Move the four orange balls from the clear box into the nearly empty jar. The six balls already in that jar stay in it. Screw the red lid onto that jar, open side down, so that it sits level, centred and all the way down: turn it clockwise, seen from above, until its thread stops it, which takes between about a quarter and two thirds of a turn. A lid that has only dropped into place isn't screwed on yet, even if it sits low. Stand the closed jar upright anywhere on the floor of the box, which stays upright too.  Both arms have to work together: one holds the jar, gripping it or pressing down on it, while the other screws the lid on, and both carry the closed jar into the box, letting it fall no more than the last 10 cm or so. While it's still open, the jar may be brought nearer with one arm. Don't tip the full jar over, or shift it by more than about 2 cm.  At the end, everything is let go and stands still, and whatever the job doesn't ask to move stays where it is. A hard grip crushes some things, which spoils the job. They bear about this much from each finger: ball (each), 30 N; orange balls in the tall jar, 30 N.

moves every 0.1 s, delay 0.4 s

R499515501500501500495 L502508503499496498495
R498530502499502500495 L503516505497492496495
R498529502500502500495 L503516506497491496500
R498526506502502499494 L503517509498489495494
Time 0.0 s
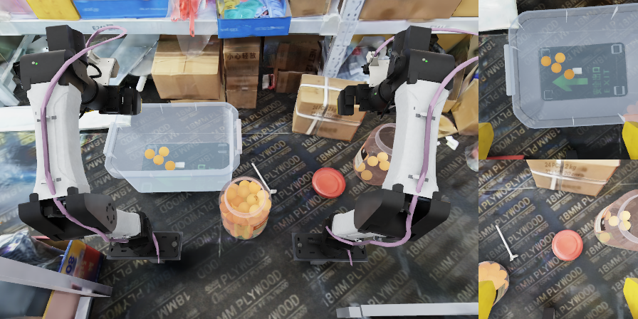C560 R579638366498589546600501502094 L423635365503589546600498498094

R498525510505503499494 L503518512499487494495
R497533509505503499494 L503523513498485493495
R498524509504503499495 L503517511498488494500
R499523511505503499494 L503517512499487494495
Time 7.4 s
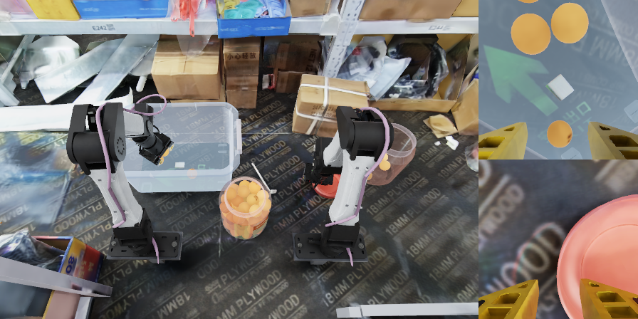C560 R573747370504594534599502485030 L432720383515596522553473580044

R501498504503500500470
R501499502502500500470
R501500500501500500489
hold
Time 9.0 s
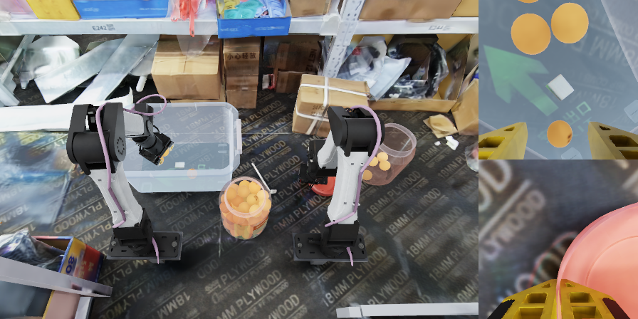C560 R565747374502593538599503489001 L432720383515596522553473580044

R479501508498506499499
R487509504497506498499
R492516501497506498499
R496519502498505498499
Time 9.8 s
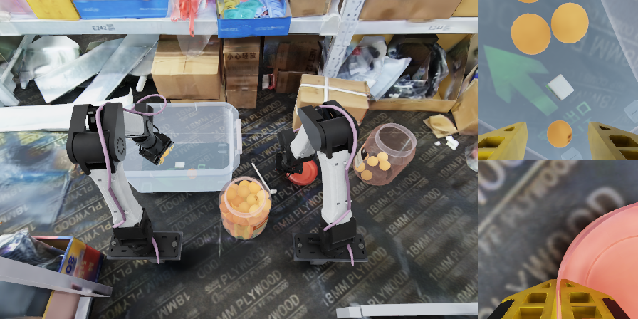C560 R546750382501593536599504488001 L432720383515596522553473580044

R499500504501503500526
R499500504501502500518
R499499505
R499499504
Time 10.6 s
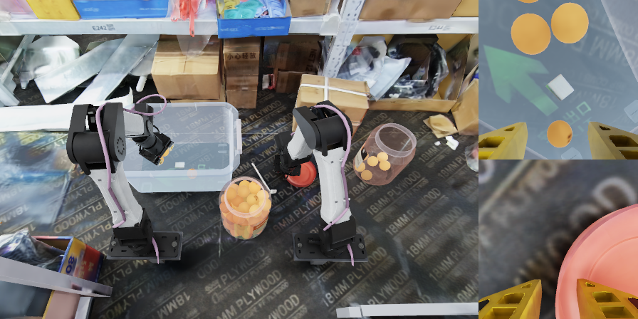C560 R546751383503593537599503485026 L432720383515596522553473580044

R500470499
R507448499
R514430500
R529428495501501499500
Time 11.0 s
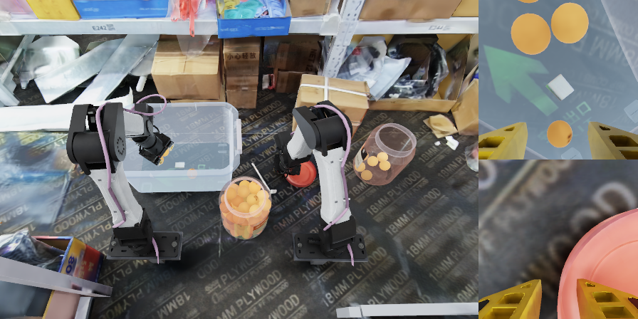C560 R546751384503593537599503485026 L432720383515596522553473580044

R542436488
R549446480496499497500
R548449478495497498500
R545449479496495498500
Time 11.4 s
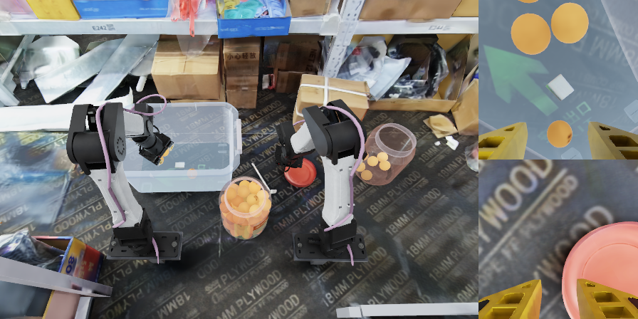C560 R548732388503590543599505484026 L432720383515596522553473580044

R543447481497494499500
R545448484498494499500
R546447487499494500500
R542457489499493500500
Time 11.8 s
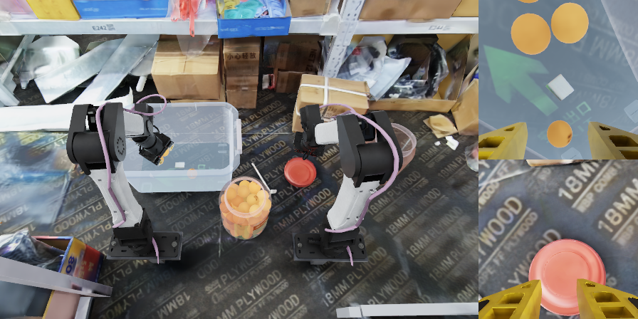C560 R565713386508589545598503478026 L432720383515596522553473580044

R537467488499493501500
R531475489499492501500
R520481491500492502500
R522480494502493501500
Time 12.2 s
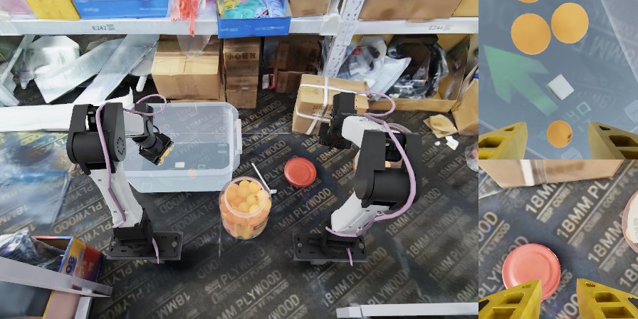C560 R583697383511588545597500476026 L432720383515596522553473580044

R527480496503493501500
R534478497504494501500
R527481499504494500500
R525488499503493501500
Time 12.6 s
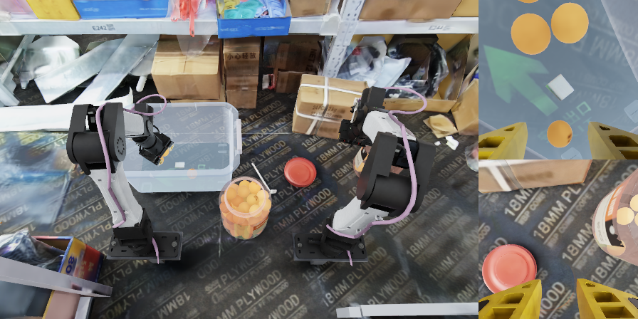C560 R594693380510590543597500477026 L432720383515596522553473580044

R527496498502493502500
R534498498502494502500
R528496498503495501500
R526495500504494501500
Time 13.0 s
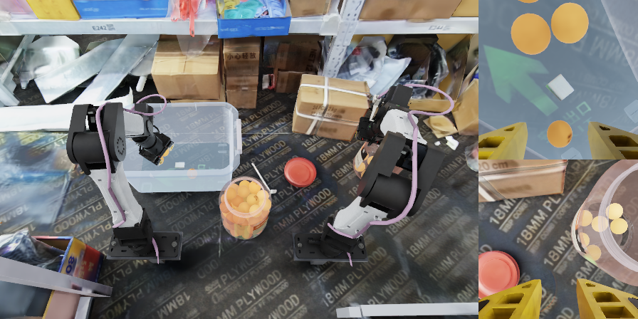C560 R606688380512588546597499477026 L432720383515596522553473580044

R529495501504493501500
R536496502505494501500
R529496501504495501500
R527496501504494501500
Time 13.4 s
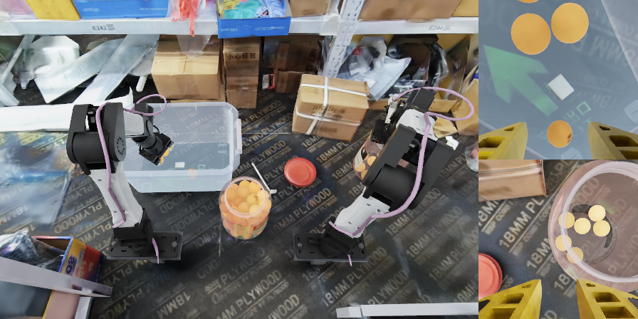C560 R617690378512588546597499476026 L432720383515596522553473580044

R527495503505494500500
R529496503505494501500
R527497500504495501500
R516495501504494501500
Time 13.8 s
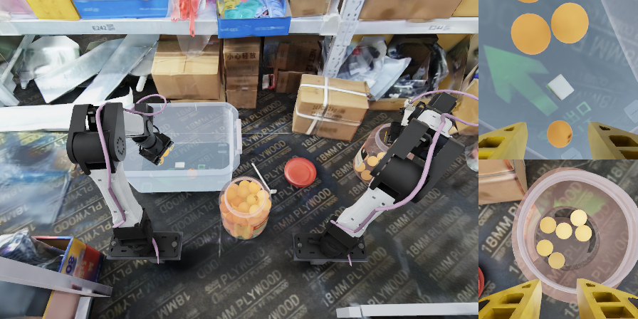C560 R629691377512588546597499476026 L432720383515596522553473580044

R510495502504494501500
R508495501504495502500
R509496502503495502500
R509496501503496502500
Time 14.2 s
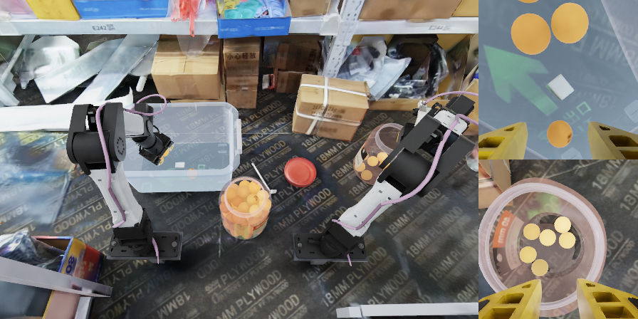C560 R640691377513587548597499476026 L432720383515596522553473580044

R506495501503496502500
R504495500503496502500
R505495500503496502500
R505496500503496502500
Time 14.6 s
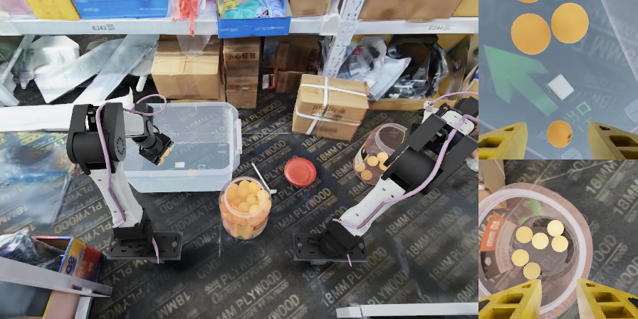C560 R644691377512586549597499478026 L432720383515596522553473580044

R503496501503496502500
R499496501503496502500
R497495501503497502500
R497495501503497502500
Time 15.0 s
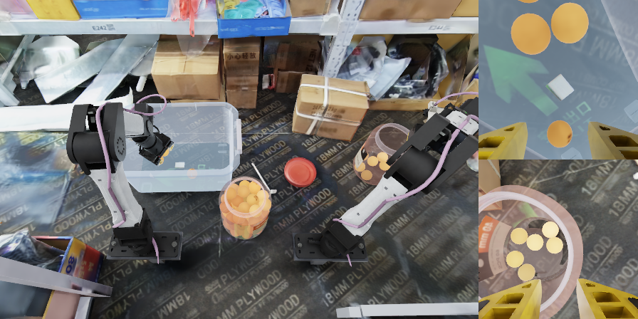C560 R647691376513586549598498478026 L432720383515596522553473580044

R497495501503497502500
R497495501503497502500
R497495501503497502500
R498496501502498501500
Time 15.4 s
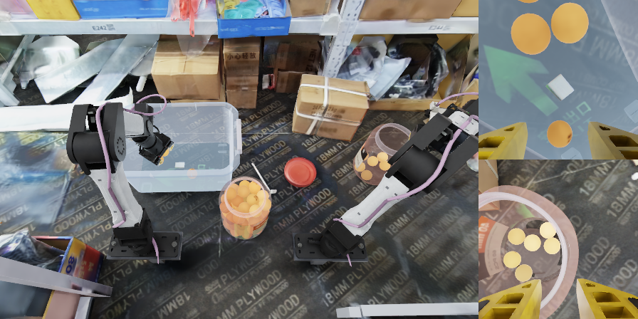C560 R647692376512586549598498478026 L432720383515596522553473580044

R499497501
R499497501
R500498500
R500498500
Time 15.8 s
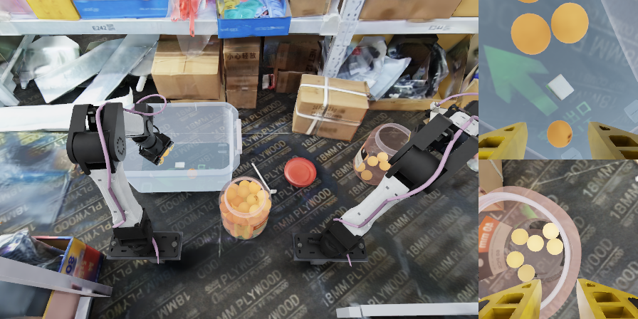C560 R647691377510585551598501480026 L432720383515596522553473580044

hold
hold
hold
hold
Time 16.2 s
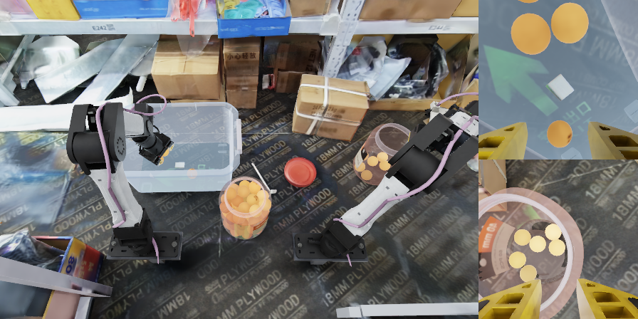C560 R646691377509585552598501481026 L433720383515596522553473580044

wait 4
R505508505 L511505496499504500500
R510518511 L522510492499508500500
R513525515 L534515487498512499505
R513532517 L539518485498514499505
R509532515 L536518487498514499500
R507526514 L536522487498514498505
R507520513 L537525486497514498500
R507517512 L534524485497513498500
R505515509 L526528489498510498500
